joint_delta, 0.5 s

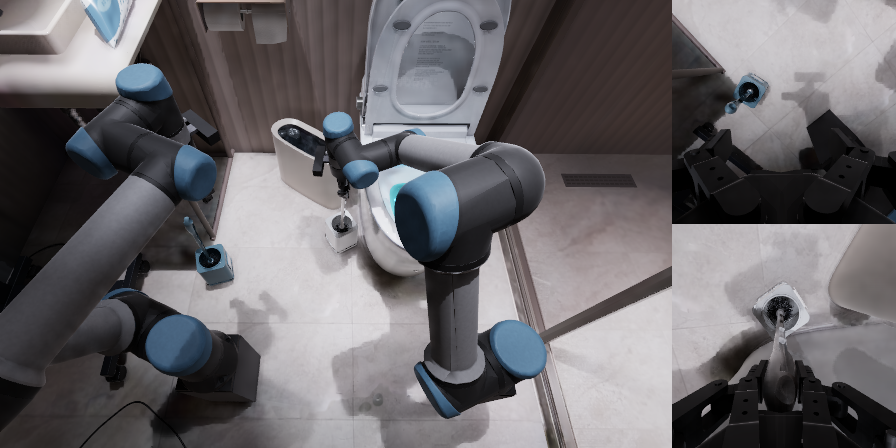R joints -156 -62 100 -128 -96 -60, 509 -2 355, 3 -9 -100, 99 -11 4, 25. L joints -205 -116 116 -88 -89 17, 330 352 608, -2 3 -100, -66 -75 -1, 85. Camera -160 20 1291, 50 1 -86, 1 -100 0

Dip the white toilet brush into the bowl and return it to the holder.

R499498504494503499530 L500500500500500500475
